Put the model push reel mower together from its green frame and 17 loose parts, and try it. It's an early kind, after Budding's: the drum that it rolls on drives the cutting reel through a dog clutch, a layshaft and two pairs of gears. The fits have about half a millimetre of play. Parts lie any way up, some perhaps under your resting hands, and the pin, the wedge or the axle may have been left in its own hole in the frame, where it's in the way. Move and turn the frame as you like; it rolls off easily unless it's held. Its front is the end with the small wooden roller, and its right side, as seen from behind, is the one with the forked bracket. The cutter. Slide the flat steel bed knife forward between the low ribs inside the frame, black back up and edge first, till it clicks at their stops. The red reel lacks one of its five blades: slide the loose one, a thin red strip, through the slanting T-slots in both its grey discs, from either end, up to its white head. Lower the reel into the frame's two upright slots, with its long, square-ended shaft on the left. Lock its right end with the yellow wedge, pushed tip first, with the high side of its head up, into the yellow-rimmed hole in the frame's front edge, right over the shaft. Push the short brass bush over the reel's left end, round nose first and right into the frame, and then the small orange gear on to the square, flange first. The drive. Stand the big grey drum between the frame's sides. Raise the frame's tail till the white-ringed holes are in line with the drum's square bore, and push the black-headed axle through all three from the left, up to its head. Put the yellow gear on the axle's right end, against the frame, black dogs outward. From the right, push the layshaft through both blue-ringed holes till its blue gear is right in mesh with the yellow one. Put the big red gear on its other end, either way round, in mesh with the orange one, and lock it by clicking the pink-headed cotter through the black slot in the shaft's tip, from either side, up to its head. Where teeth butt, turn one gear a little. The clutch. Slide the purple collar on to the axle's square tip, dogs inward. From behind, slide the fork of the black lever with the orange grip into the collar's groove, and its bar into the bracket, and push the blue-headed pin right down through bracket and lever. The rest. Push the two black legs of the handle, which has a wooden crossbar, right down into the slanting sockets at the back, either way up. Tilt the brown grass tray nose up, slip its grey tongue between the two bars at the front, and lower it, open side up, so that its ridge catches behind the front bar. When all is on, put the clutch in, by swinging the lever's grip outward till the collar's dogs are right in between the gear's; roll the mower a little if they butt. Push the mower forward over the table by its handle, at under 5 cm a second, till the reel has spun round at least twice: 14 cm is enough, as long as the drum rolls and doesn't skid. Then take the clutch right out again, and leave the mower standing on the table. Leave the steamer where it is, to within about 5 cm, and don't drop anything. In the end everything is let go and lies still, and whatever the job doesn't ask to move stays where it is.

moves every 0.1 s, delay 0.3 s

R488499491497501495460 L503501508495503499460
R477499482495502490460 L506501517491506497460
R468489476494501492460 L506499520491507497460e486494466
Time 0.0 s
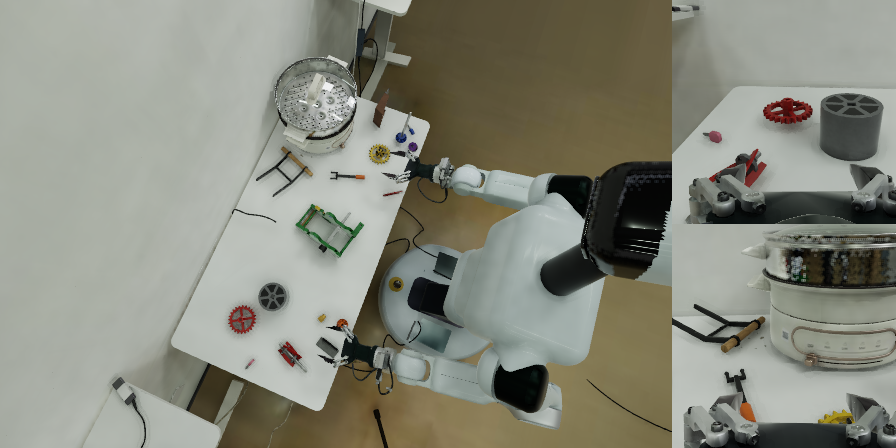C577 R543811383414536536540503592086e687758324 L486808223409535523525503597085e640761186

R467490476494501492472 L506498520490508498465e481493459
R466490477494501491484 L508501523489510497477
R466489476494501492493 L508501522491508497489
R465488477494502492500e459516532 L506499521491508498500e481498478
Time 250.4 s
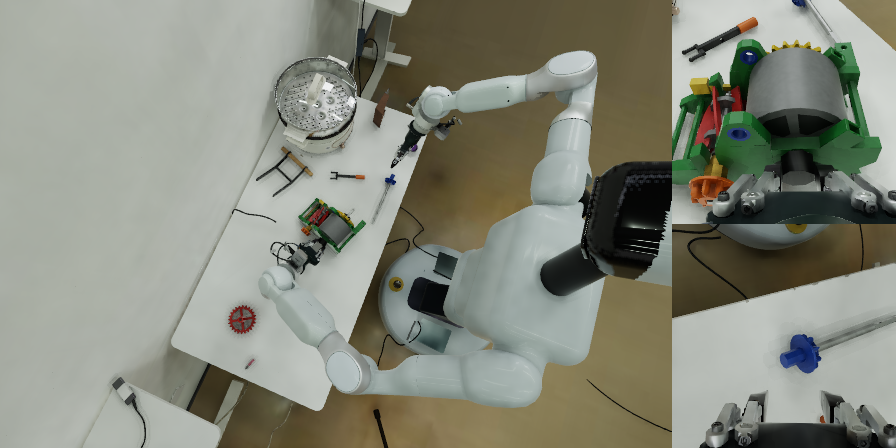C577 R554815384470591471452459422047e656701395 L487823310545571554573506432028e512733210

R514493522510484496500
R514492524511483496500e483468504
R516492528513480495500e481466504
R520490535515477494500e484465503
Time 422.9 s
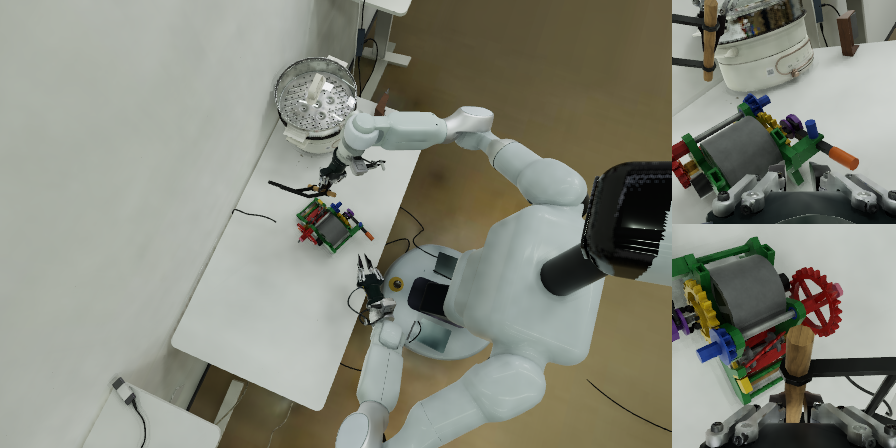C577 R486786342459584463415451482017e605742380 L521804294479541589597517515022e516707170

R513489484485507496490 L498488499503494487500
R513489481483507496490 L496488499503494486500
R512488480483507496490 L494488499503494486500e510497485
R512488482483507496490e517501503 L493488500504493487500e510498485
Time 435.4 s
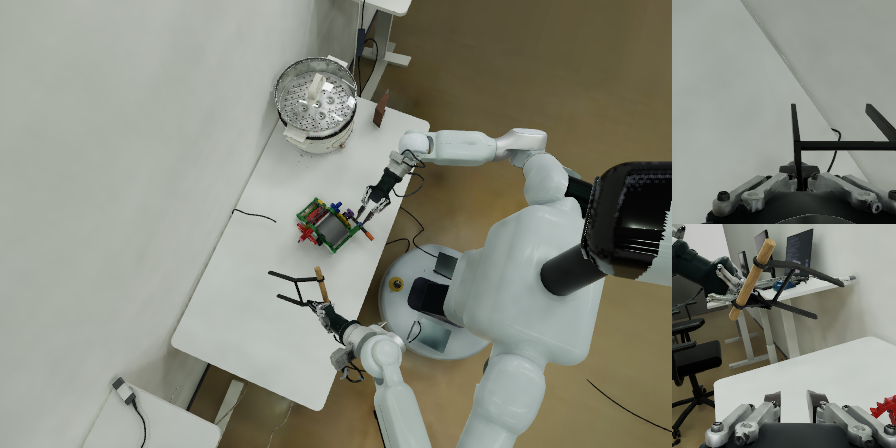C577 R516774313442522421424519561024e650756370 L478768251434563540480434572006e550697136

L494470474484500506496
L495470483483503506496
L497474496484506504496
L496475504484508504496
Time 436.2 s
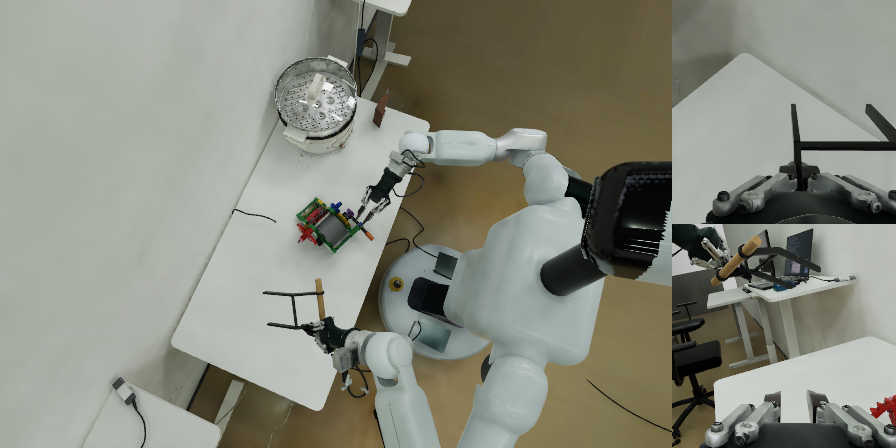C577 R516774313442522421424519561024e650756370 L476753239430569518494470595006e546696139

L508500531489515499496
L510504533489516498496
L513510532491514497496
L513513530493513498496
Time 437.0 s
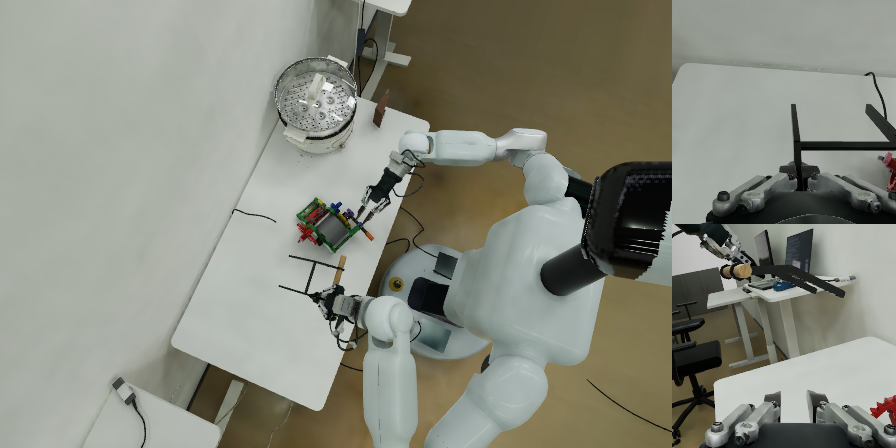C577 R516774313442522421424519561024e650756370 L482756259439577521531499595006e526698155

L520522522496511496496e487495516
L519522520497510496496
L519523520497510496496
L513516513498507498496
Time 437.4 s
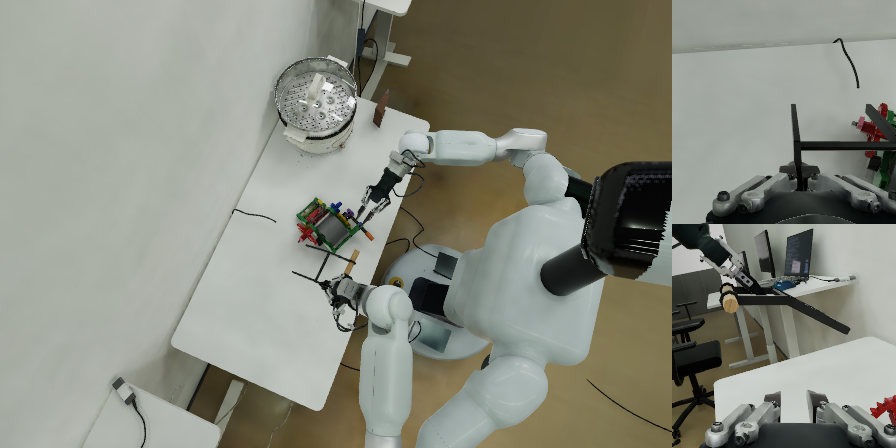C577 R516774313442522421424519561024e650756370 L491765269449582525548503588006e520698162

L514516512498506497496
L520521515498508496496e491499513
L524525517498510495496e490500516
L513515509498506498496
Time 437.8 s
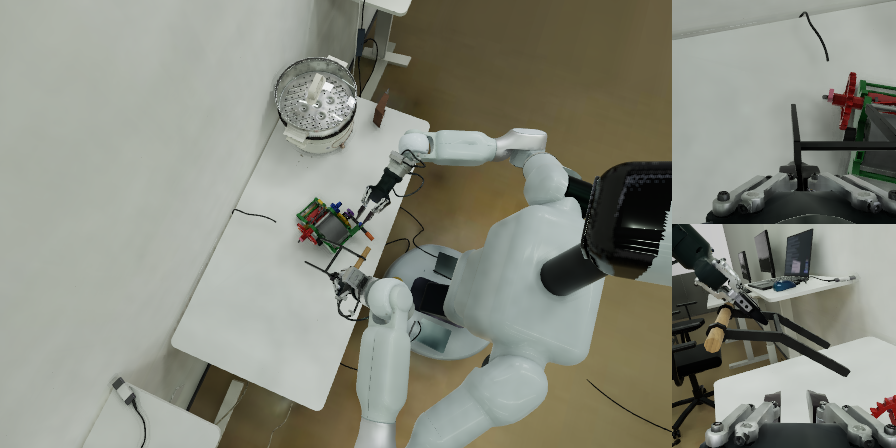C577 R516774313442522421424519561024e650756370 L497773275455585527557504582006e517699167

L513515509499505498496
L519519512499507496496
L518518510499506496496
L514514509499505497496
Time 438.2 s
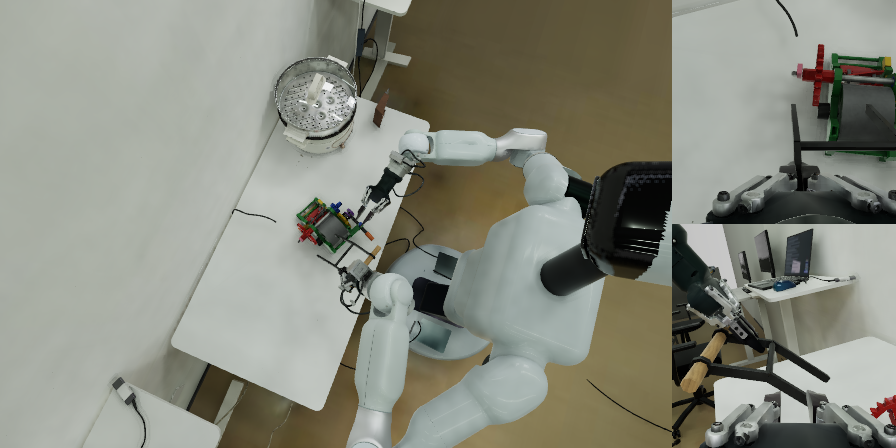C577 R516774313442522421424519561024e650756370 L503779279461587530564503577006e514700171

L514514508499505497496
L513512507499504498496
L511510505499503498496e496498508
L506505504e497495505
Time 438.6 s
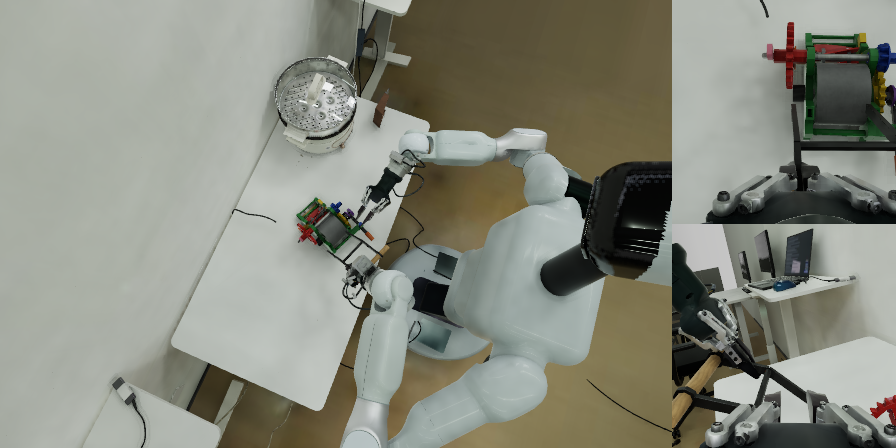C577 R516774313442522421424519561024e650756370 L509786283468590531570501571006e513702174

L499504504
L498504506
L498506506
L498506505
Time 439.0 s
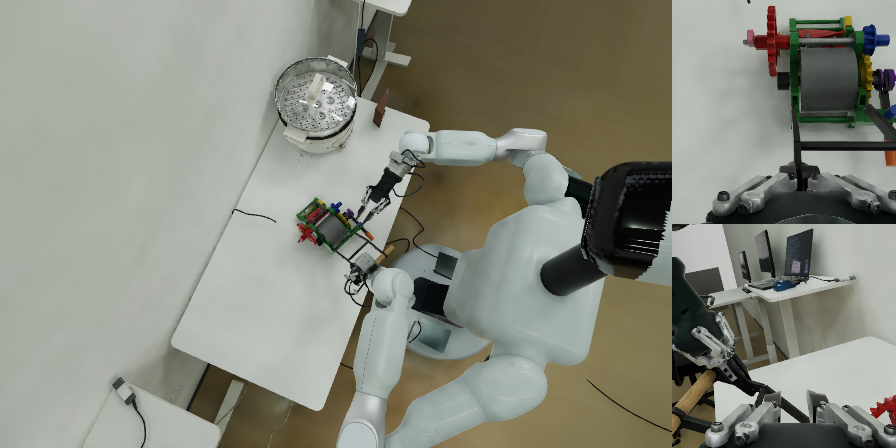C577 R516774313442522421424519561024e650756370 L512789284470590531572500569006e512702177

L499506505501501500496
L499506505
L500504503e497496505
L501502502e497495504
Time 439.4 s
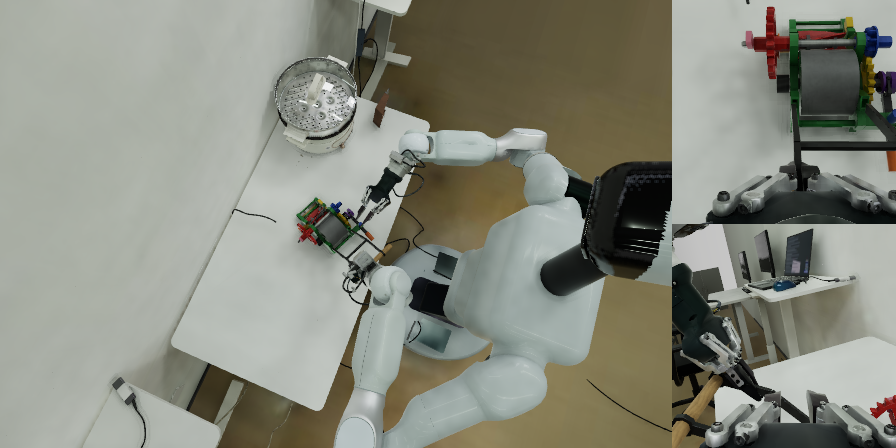C577 R516774313442522421424519561024e650756370 L511792286470590531573500569006e511703178

L500499502
L500499502
L500498503
L500498503
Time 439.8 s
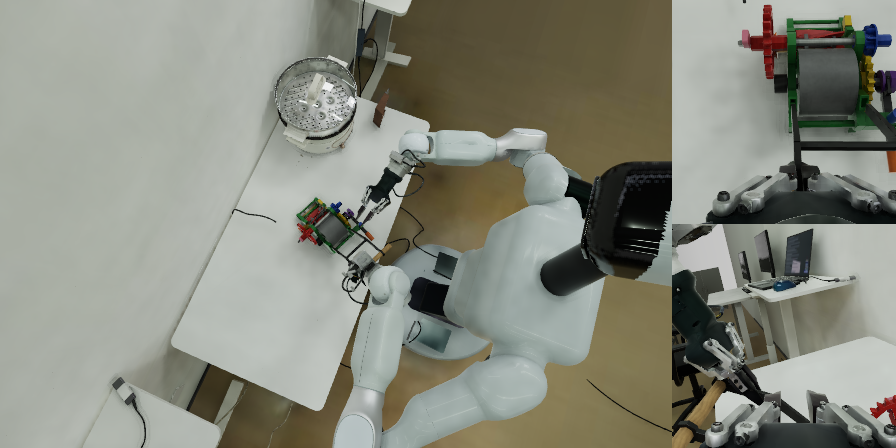C577 R516774313442522421424519561024e650756370 L511793286471590531573500568006e511702179

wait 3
R490509507506500496493
R480519514512501492493
R481512513510501495495
R482512513510500495500
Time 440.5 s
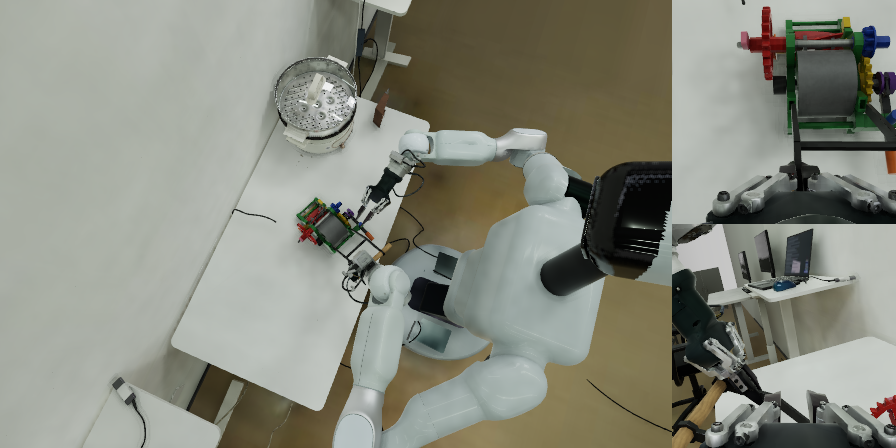C577 R514778315444529423425520563020e647755371 L511793286471590532573500568006e510702179

R479520516513500492500
R482512513509500495500
R481511512509500495500e473488513
R478520515513500491500e466486514
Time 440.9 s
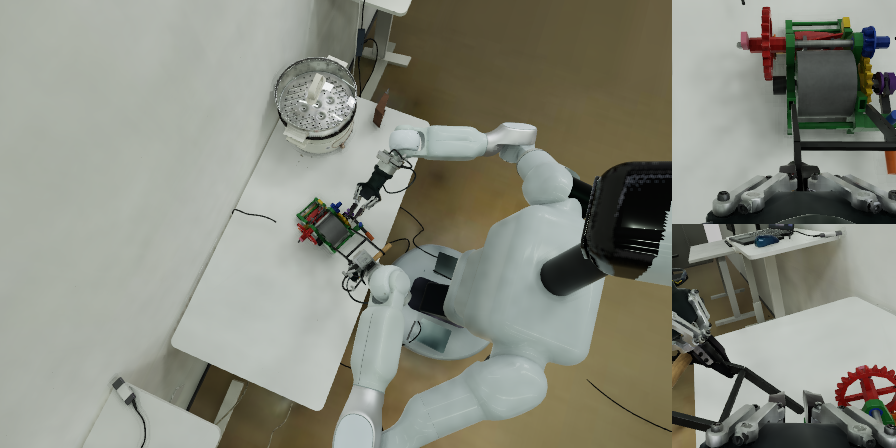C577 R506784321446546429427516566018e637753375 L511793286471590532573500568006e510702179

R482513513510500494500
R480511512509500495500
R479520514512500492500
R481511509509500495500e470486507
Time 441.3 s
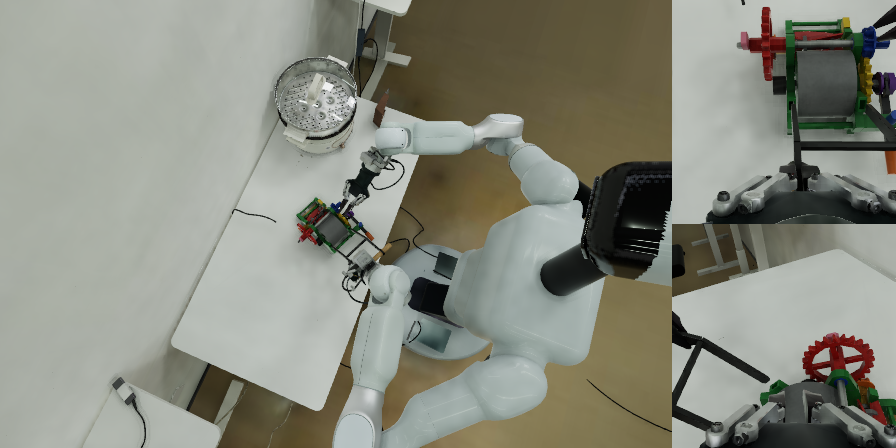C577 R500789326450559436428513568018e627749379 L511793286471590532573500568006e510702179

R480511509509500494500e468484506
R479520517513500491500
R481512511510499494500
R483513515511499494500
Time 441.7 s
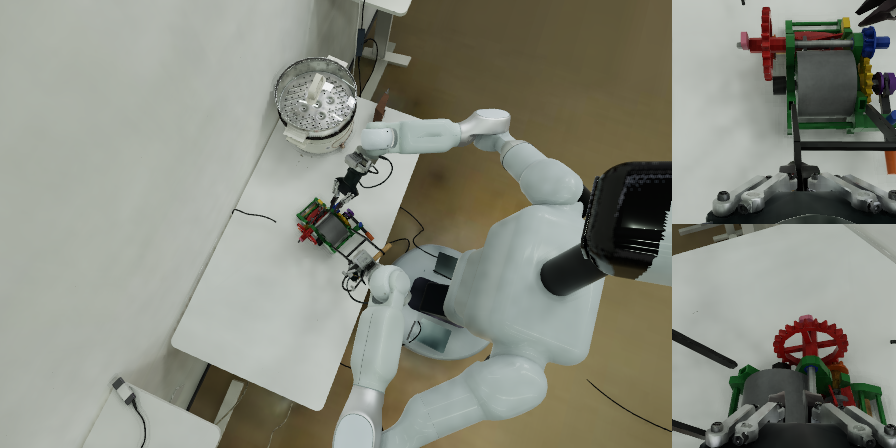C577 R492798332458574447430511571018e613742382 L511793286471590532573500568006e510702179

R479519521514500492500
R482513517512500494500e460455504
R481512515512499494500e456458495
R480519517513500491500
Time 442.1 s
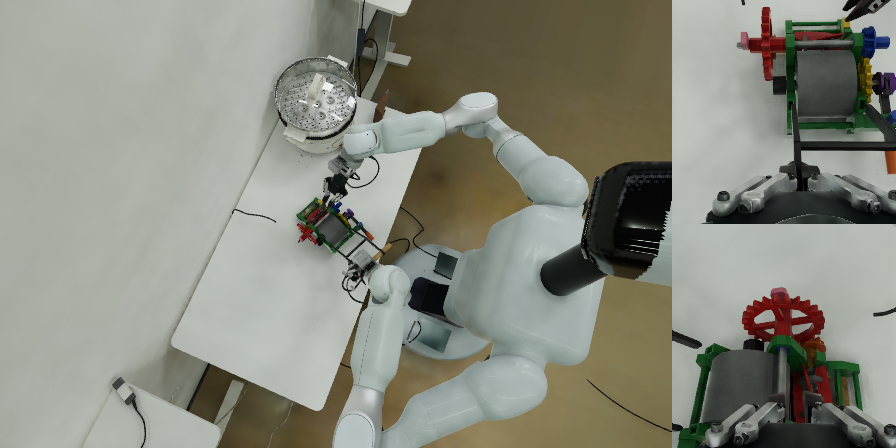C577 R485805337466585459431507572018e598727385 L511793286471590532573500568006e510702179

R481513513511499494500
R482510510510499495500
R486514510509500494500
R486512508509499495500
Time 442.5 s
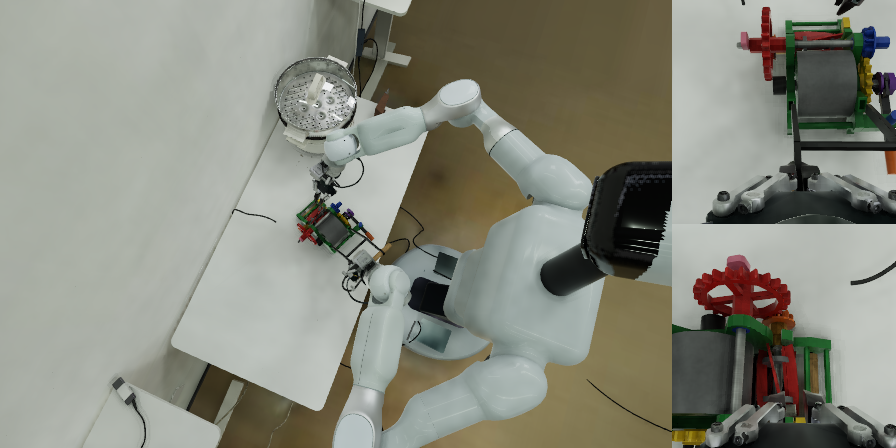C577 R479810341474592470431504572018e583714382 L511793286471590532573500568006e510702179

R489509506507499496500
R494505503504500498500
R496505501
R497507501
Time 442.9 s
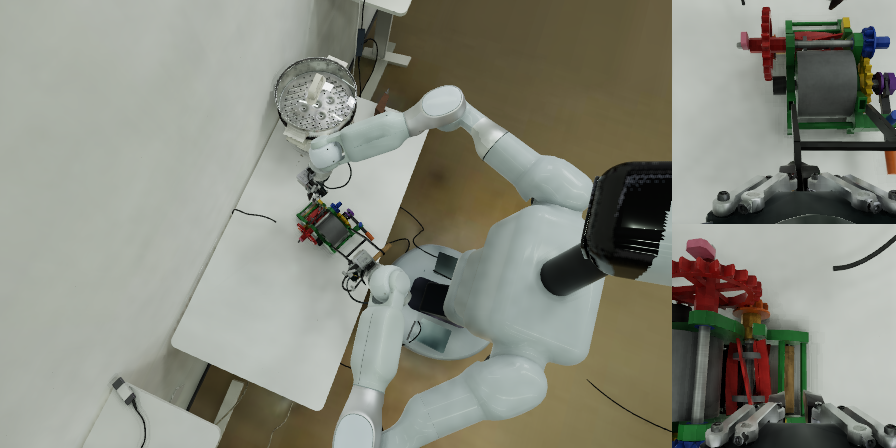C577 R474815345481596481431501572018e572709376 L511793286471590532573500568006e510702179

R497508500e491494492
R497509499e490492491
R497507503
R496506501
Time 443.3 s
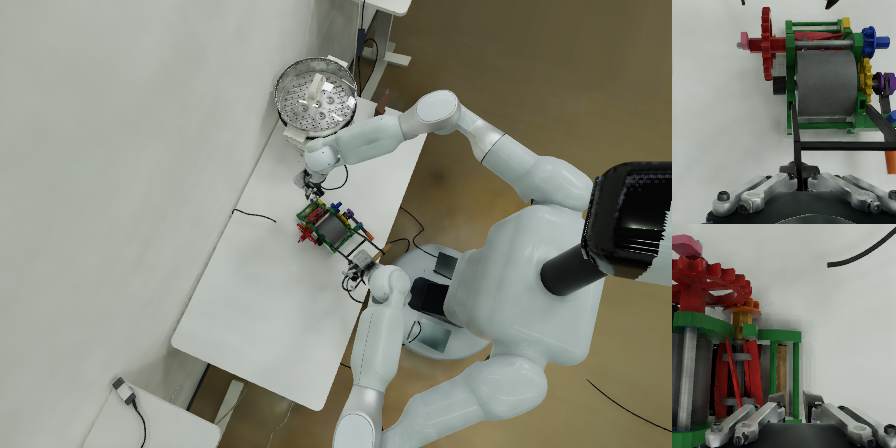C577 R473818345481596481431501573018e569708373 L511793286471590532573500568006e510702179

R497505500
R500504499e494496495
R500502500e495494496
R499500502
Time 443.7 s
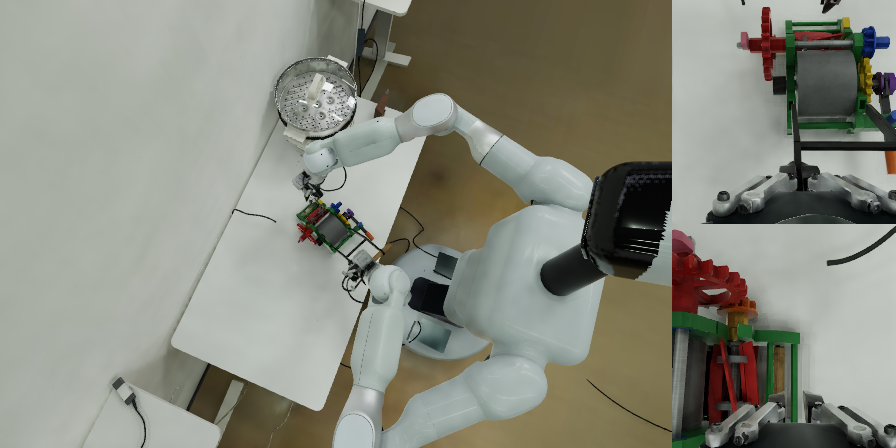C577 R472820345481596482431500573018e567707371 L511793286471590532573500568006e510702179

hold
hold
hold
hold
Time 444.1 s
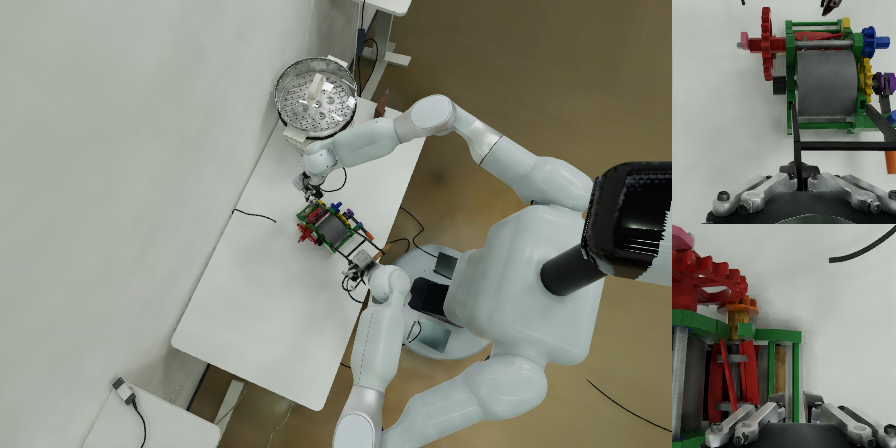C577 R473820345481597482431501573018e566706370 L511793286471590532573500568006e510702179

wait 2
R498508499501500499500
R496514498
R498515496501499499500
R500513498
R499511498e493500492
R500511498e493499492
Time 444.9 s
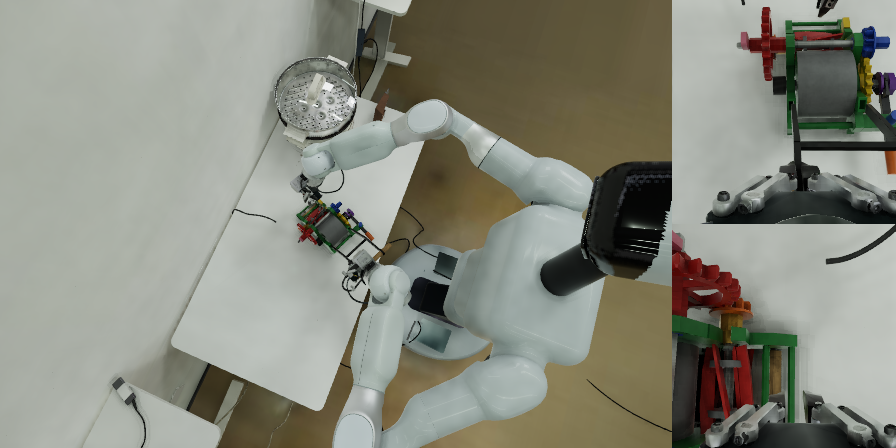C577 R471824345482597483431500572018e563707367 L511793286471590532573500568006e510702179

R499509500
R499505499
R500506498
R500508498
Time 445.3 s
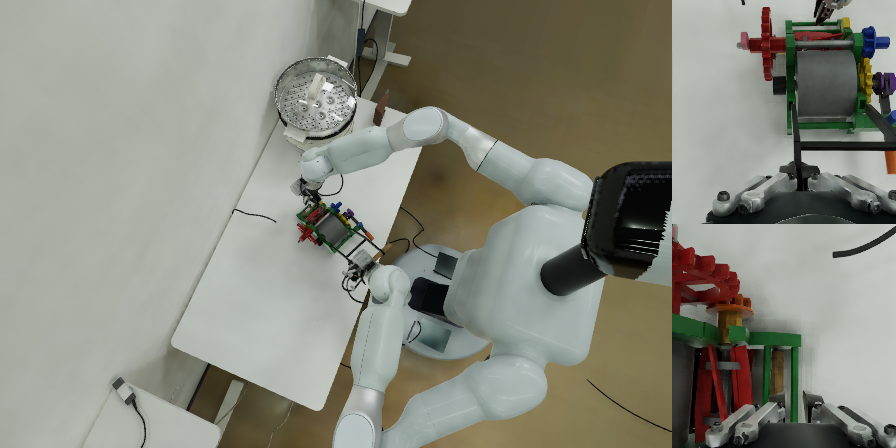C577 R470827345482597483431500572018e561709364 L511793286471590532573500568006e510702179

R500508498
R501505498
R502502499e498496498
Re498495499
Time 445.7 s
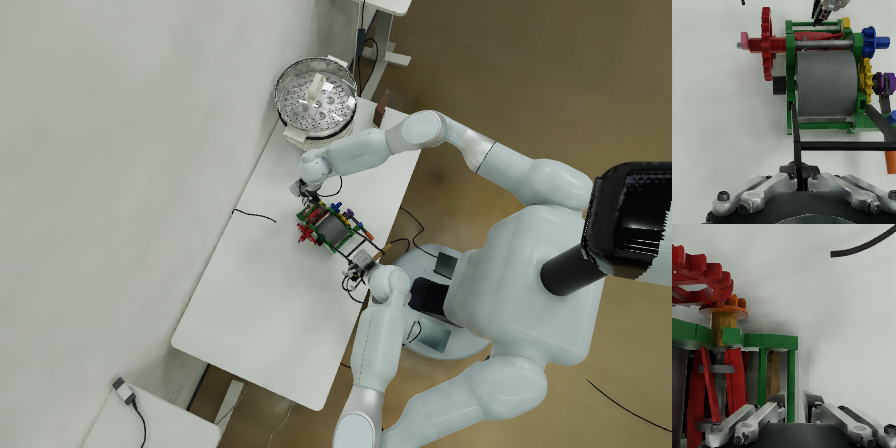C577 R470830344482597484431499572018e560710363 L511793286471590532573500568006e510702179

hold
hold
R500500498
hold
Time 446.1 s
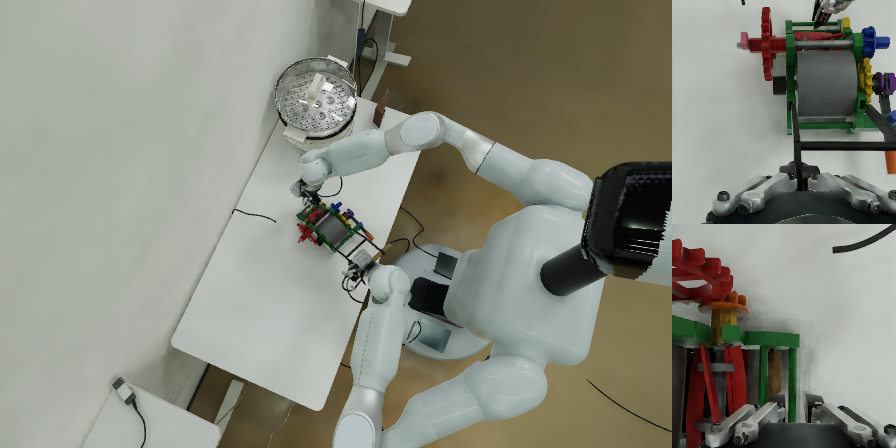C577 R470830345482597484431500572017e560709362 L511793286471590532573500568006e510702179

hold
hold
hold
hold
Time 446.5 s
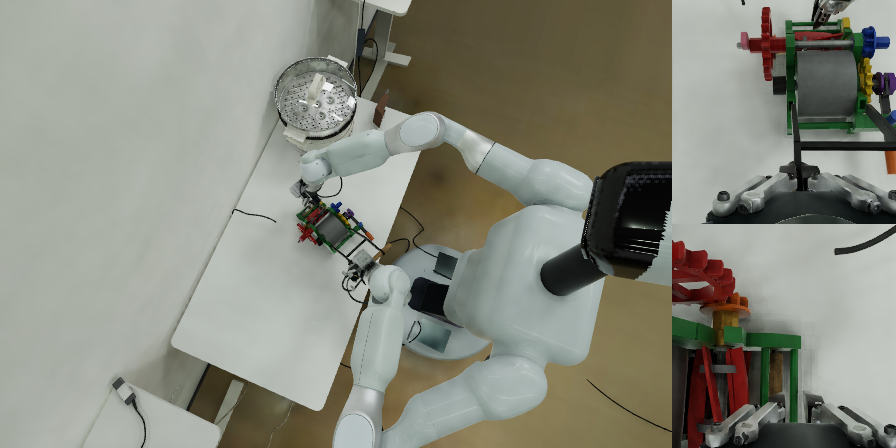C577 R470830344482597483431500572017e560709362 L511793286471590532573500568006e510702179

R500500500500500500483
R500500500500500500483
R500500500500500500491
R500500500500500500495
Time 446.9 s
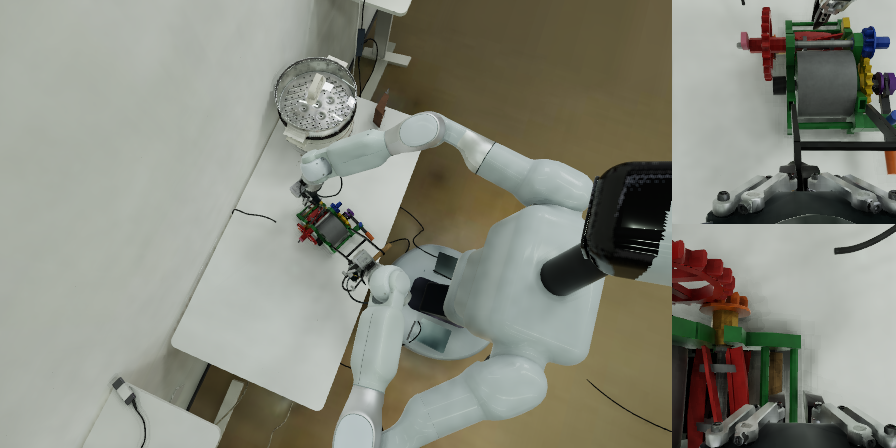C577 R470830344482597483431500572008e560709362 L511793286471590532573500568006e510702179

R500500500500500500495
R500500500500500500495
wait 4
L498503501500499500496
L497506503
L498506502499499500496
L498504501
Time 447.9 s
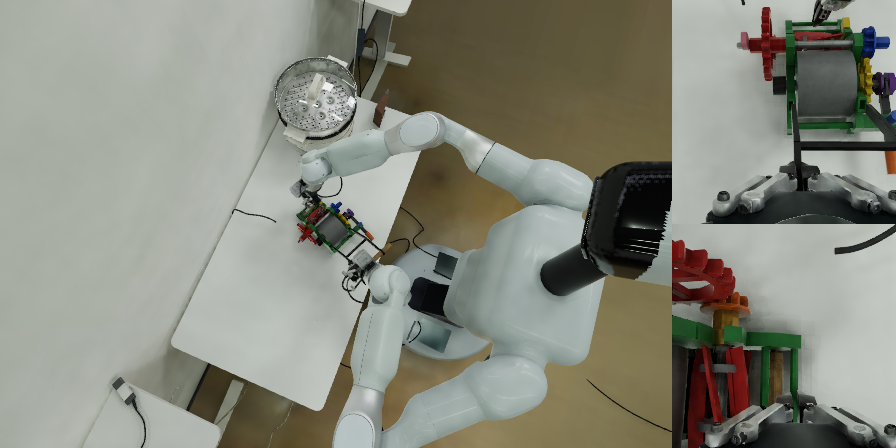C577 R470830344482597483431500572007e560709362 L510793287470590532573500569006e510703180

L498504500
L498505500
L499505501
L499505501
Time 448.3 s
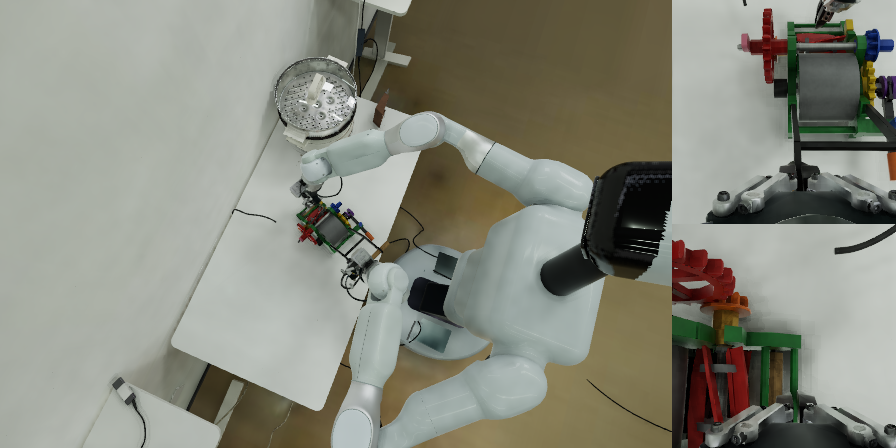C577 R470830344482597483431500572007e560709362 L509794288470590531572500569006e510703182

L498506502
L499506501
R502501497 L500504500
R502501496 L501504499
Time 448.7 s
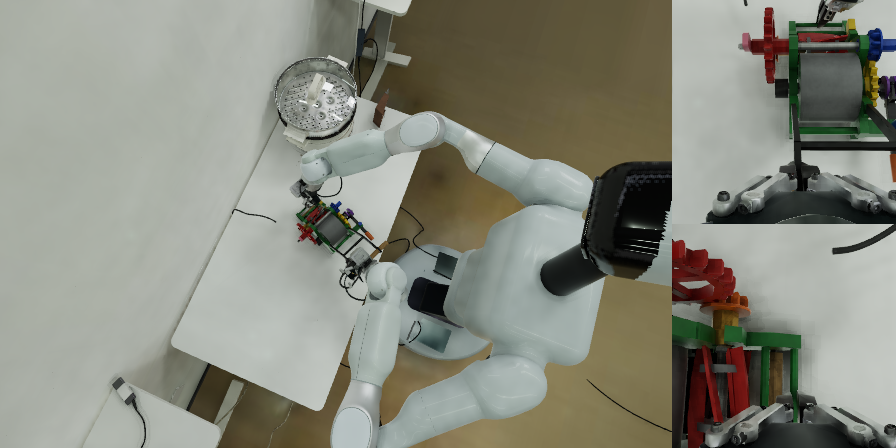C577 R469830345482597484431499572007e560709362 L508795289470590531572500569006e509704182

R502501496 L501504499
R502501496 L501503499
R502501497 L500503499
R502501497 L500503499
R502501497 L500503499
R502501497 L500503499
R502501497 L500503499
R502501497 L500503499
R502501497 L500503499
R502501496 L500503499
R502501497 L500503500
R502501497 L500503501499500500496
R502501496 L499502501
R502501496 L498501502
R502501496 L498501501
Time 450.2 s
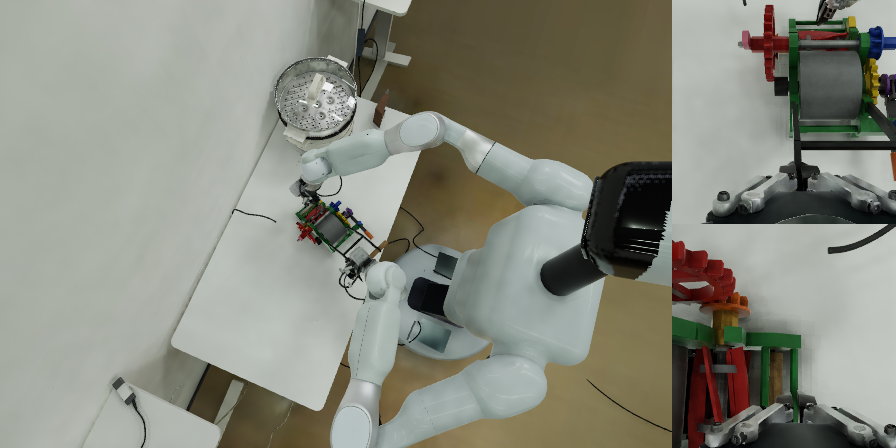C577 R469830345482597484431499572007e560709362 L508796289470590531572500569006e509704183

R502501496 L500502501
R502501496 L499503501
R502501496 L497503502
R502501496 L497503502
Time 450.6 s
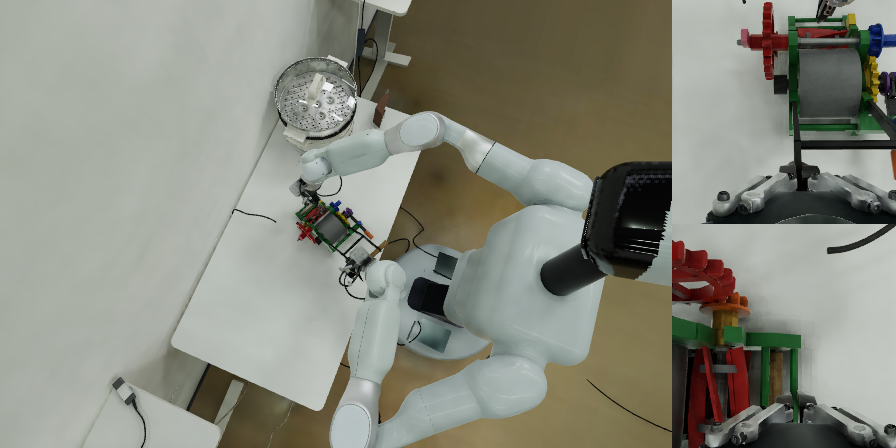C577 R469830345481597484431498572007e560709362 L509796289470591530572501569006e509704183

R503501495 L498502501
R503501494 L498502501
R503501494 L498502500
R503501494 L498502500
R503501494 L498502500
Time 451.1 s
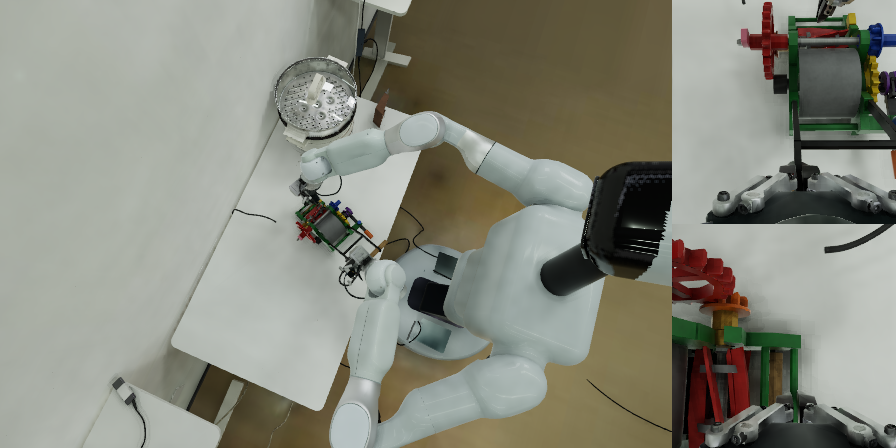C577 R469830346481597485431498572007e560709362 L508796289470591530572501569006e509704184

R503501494 L498502500
R503501494 L498502500
R503501494 L498502500
R503501494 L498502500
R503501494 L498502500
R503501494 L498502500
R503501494 L498502500
R503501494 L500500499
R503501494 L501498498499499500496
R503501494 L502496497
R502501496 L502495497499500500496
L500496498
L498497499
R498500501 L499499499
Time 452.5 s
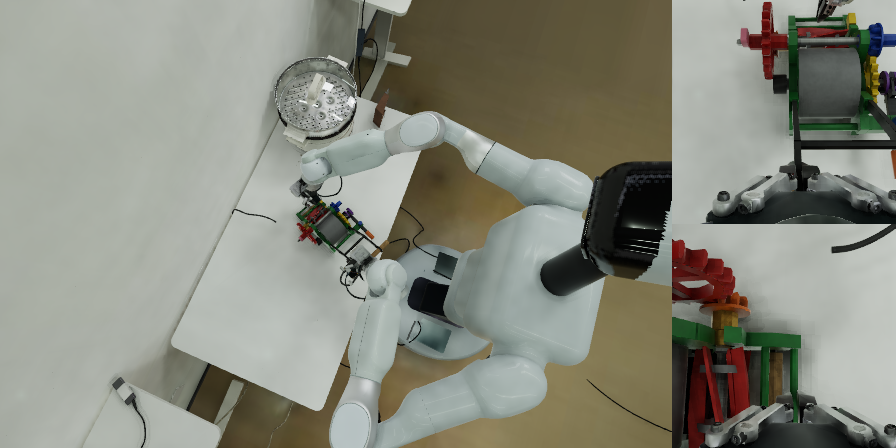C577 R470830344483597483431500572007e560709362 L510795288471591529572501570006e509703184

R498500501
hold
hold
hold
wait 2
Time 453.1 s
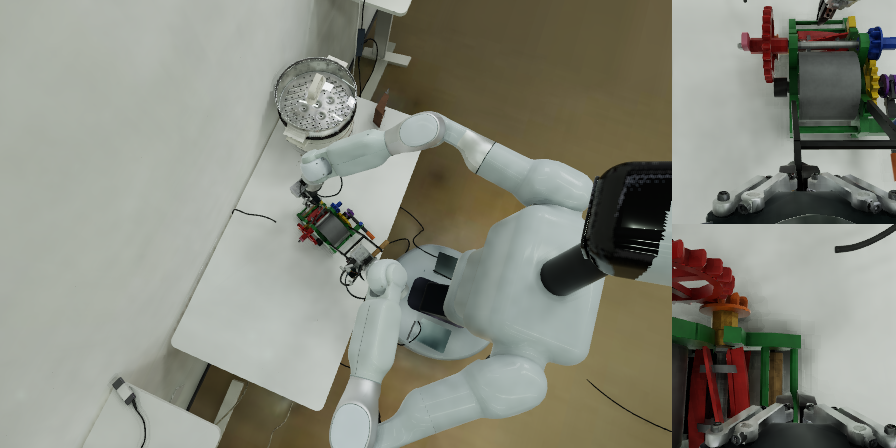C577 R470830344483597483431500572007e560709362 L509795288470591529572501570006e509703184

hold
L502500498
L504500496499500499496
L502502498
L499504502
L497506503
L498508504
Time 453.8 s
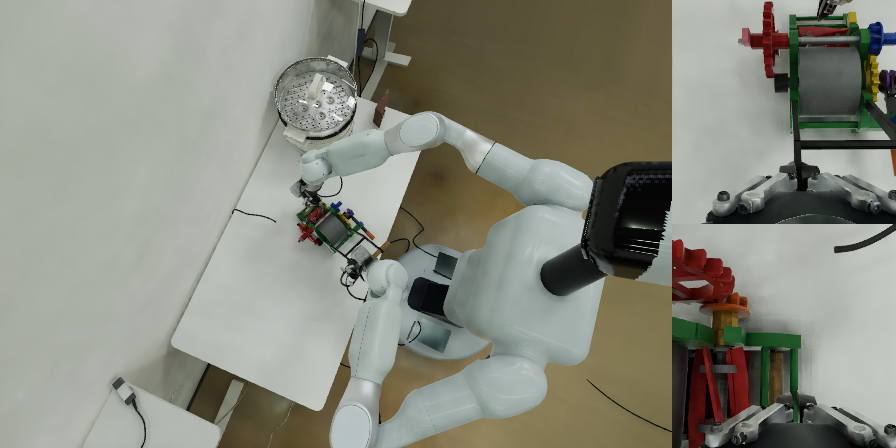C577 R470830344483597483431500572007e560709362 L510795287471592528572501570006e509703184

L498506503
L500505501
R502500498 L501504500
R502500498 L501504500
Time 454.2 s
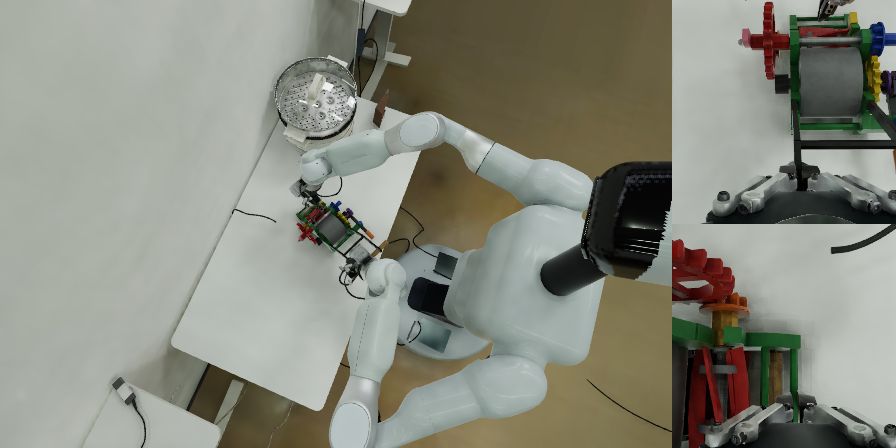C577 R469830345482597484431499572007e560709362 L509796289471591528572501570006e509703184

R502500498 L501504500
R502500498 L501504500
R502500498 L501504500
R502500498 L501504500
R502500498 L500504501
R502500498 L500503501
R502500498 L500503501
R502500498 L500503501
R502500498 L500503501
R502500498 L500503501
R502500498 L500502502499499499496
R502500498 L500501504498499499496
R502500498 L498501503
R502500498 L497502501
R502500498 L497501501
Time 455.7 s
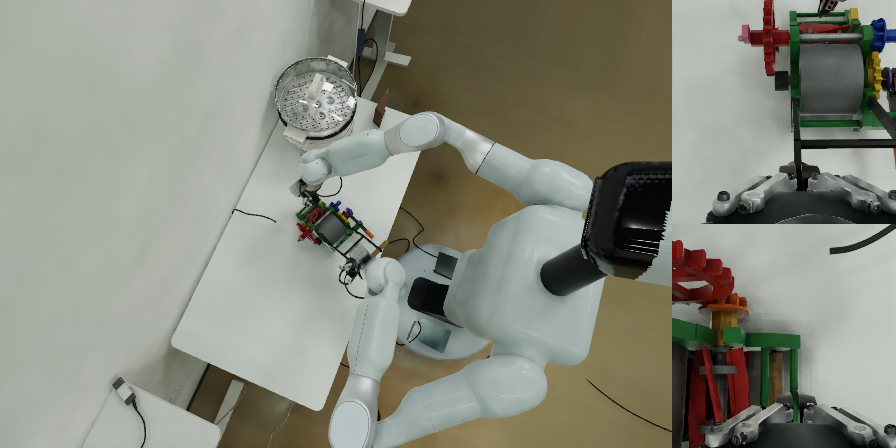C577 R469830345482597484431499572007e560709362 L509796289472592526571502570006e508703185

R502500498 L496500503
R502500498 L498500503
R502500498 L499501504
R502500498 L499502502
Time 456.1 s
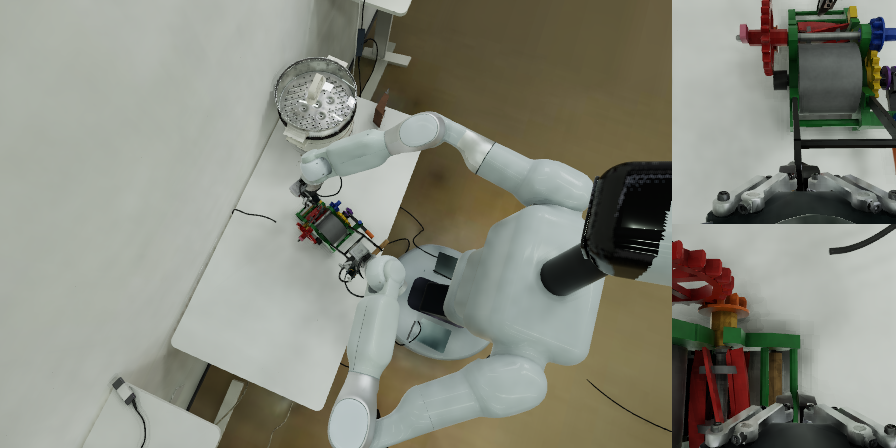C577 R469830345482597484431499572007e560709362 L509796289472592526572502570006e508703186

R502500498 L499503500e499496502
R502500498 L498503501e499496502
R502500498 L496502502
R502500498 L496502502
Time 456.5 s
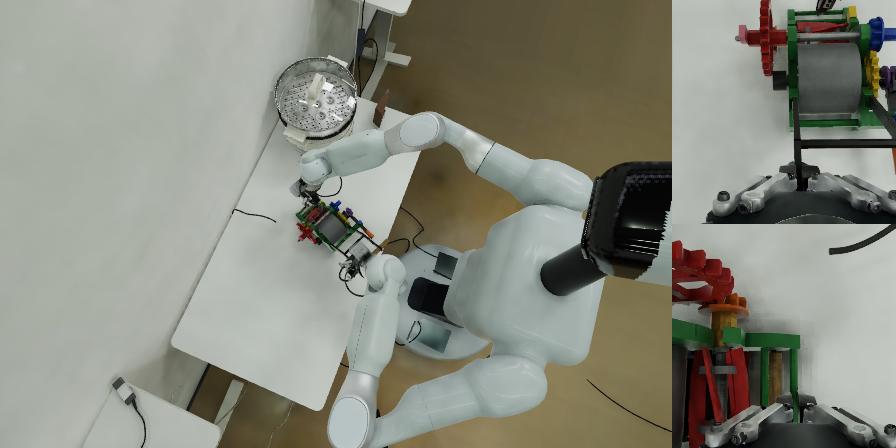C577 R469830345482597484431499572007e560709362 L510796289472592526572502570006e508703187

R502500498 L496502502
R502500498 L497502502
R502500498 L497502502
R502500498 L497502502
R502500498 L497502502
R502500498 L497502502
R502500498 L497502502
R502500498 L497502502
R502500498 L497502502
R502500498 L497502502
R502500498 L497502502
R502500498 L497502502
R502500498 L498500500
R502500498 L500497499499499500496
R502500498 L502496497
L502495497498499500496
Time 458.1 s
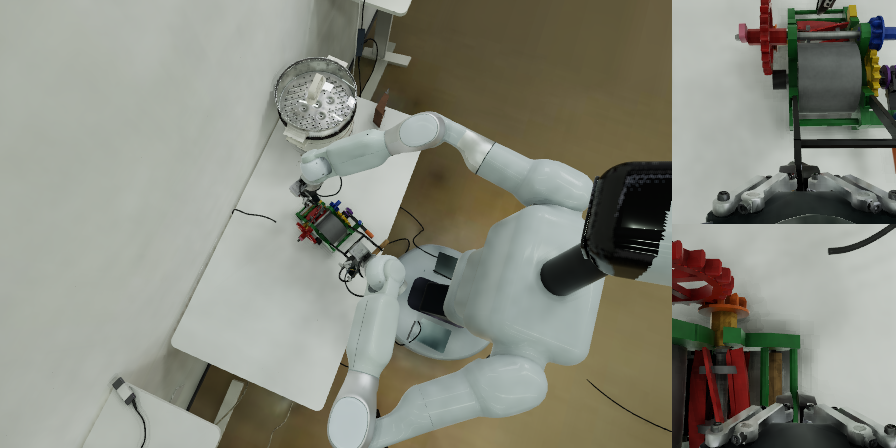C577 R469830345482597484431499572007e560709362 L510796289472593526572502570006e507702187

L501497498
L500498502
hold
hold
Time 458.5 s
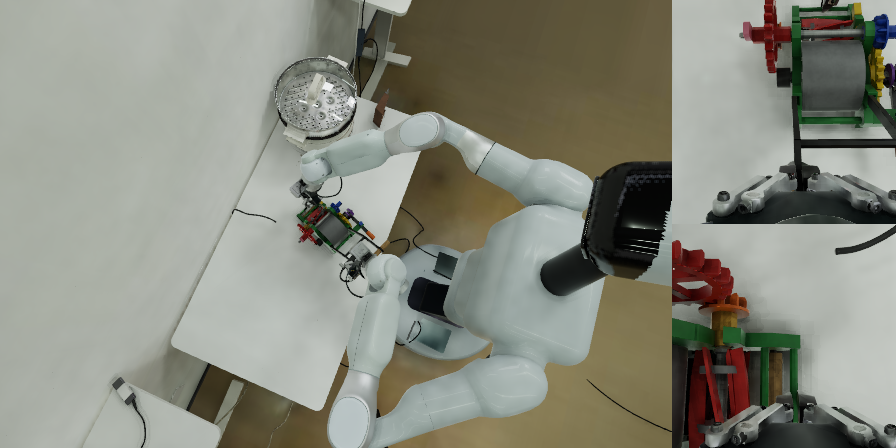C577 R470830344483597483431500572007e560709362 L510795287472593523571503571006e507701187

L501500500501501499496
L502501498502501498496
L500503499
L498506502
L498508503
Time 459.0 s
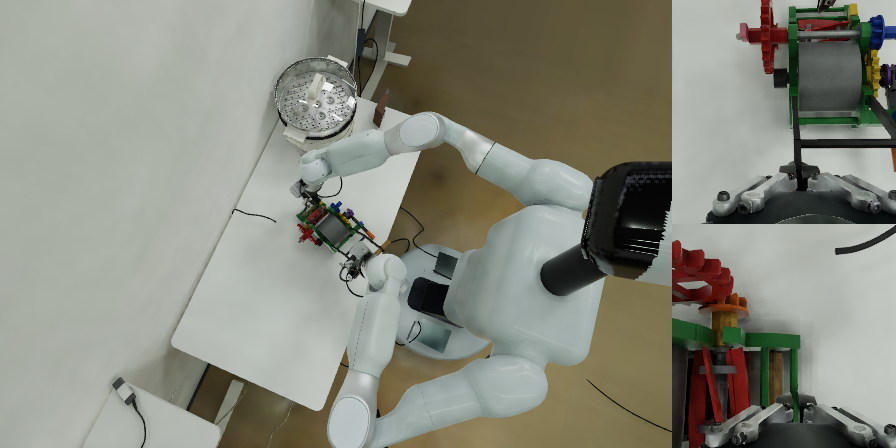C577 R470830344483597483431500572007e560709362 L511795288474593525571501570006e507701187

L497508502
L499506501
R502501499 L500505500
R503501498 L501504500
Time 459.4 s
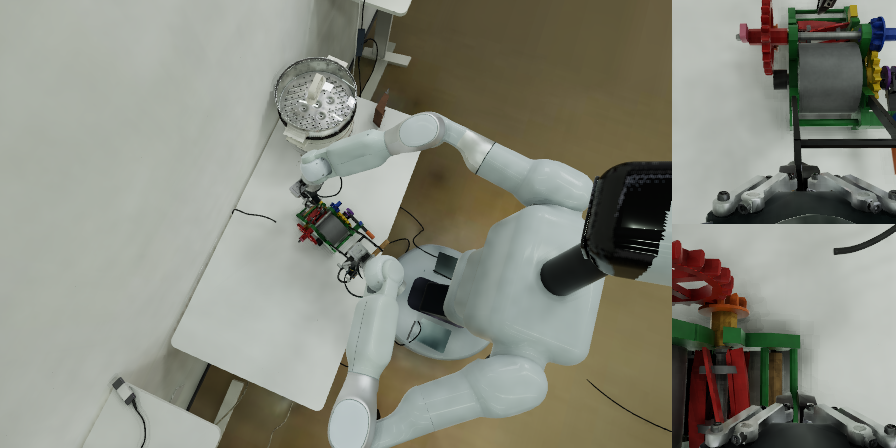C577 R469830345482597484431499572007e560709362 L509796289474593526571501570006e508702186

R502501498 L501504500
R502501498 L500503500
R502501498 L500503500
R502501498 L500503500
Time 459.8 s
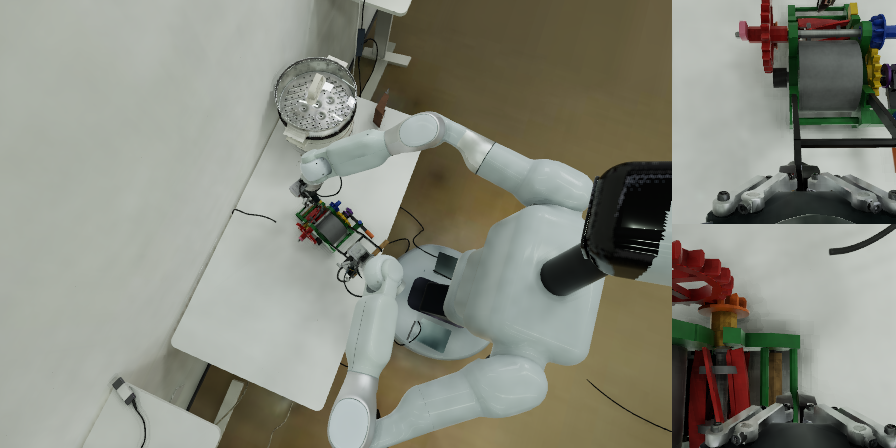C577 R469830345482597484431499572007e560709362 L510796289474593526571501570006e507702187

R502501498 L500503500
R502501498 L500503500
R502501498 L500503500
R502501498 L500503500
R502501498 L500503500
R502501498 L500503500
R502501498 L500502499499500500496
R502501498 L501501499498499500496
R502501498
hold
L499502500
L498503500
L498504500e499495503
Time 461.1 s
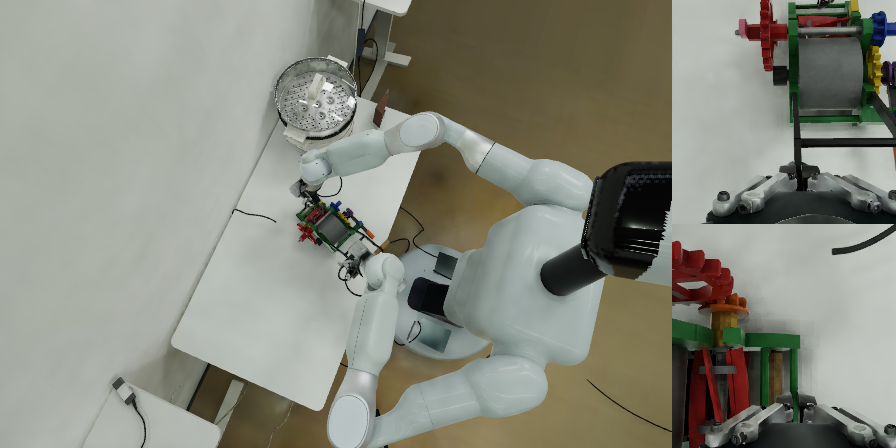C577 R470830344482597484431499572007e560709362 L510796288474593524571502570006e507701188

L498504501e498495504
L497504502
L496504502
L496504503
R502500498 L496504504
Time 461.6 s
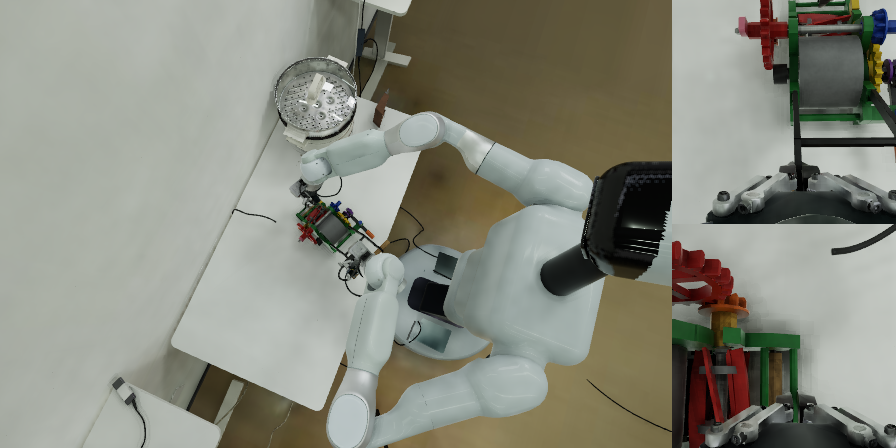C577 R469830345482597484431499572007e560709362 L510797288474594524571502570006e507700189

R502500498 L496503503
R503501497 L496503503
R503501496 L497502502
R503501496 L497502502
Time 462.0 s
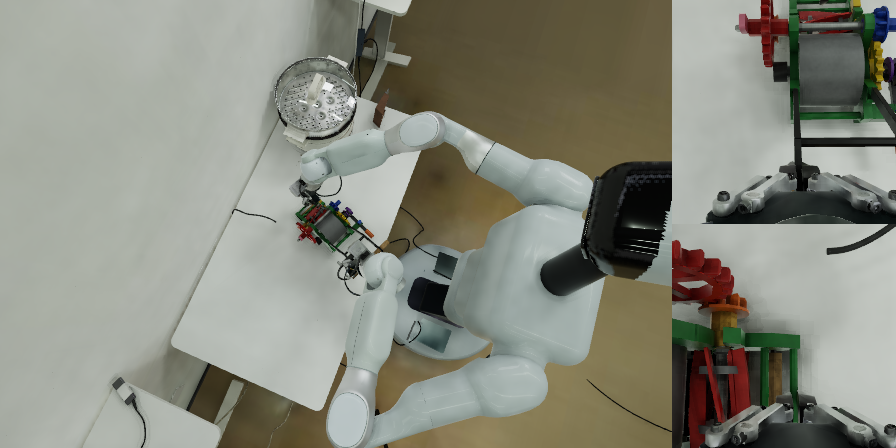C577 R469830345481597485431498572007e560709362 L510797289474594523571502570006e507700189

R503501496 L497502502
R503501496 L497502502
R503501496 L497502502
R503501496 L497502502
R503501496 L497502502
R503501496 L497502502
R503501496 L497502502
R503501496 L497502502
R503501496 L497502502
R503501496 L498501501
R503501496 L499500500
R503501496 L500498500500500500495
R503501496 L501497499
R502501497 L500497500497500498495
L499496500495499496496
